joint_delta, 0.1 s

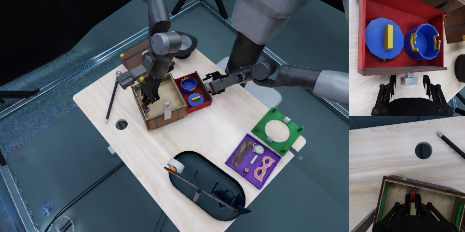R joints 73 21 -93 -83 135 13 -71, 516 -61 120, 42 -4 -91, -11 -99 -1, 8. L joints -33 53 93 -120 -95 1 29, 244 10 37, 32 -60 -73, -28 -80 53, 50. Camera 731 332 879, -30 -33 -90, -74 67 0

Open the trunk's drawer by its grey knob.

R493499496502493495505492 L483522488453478514527501
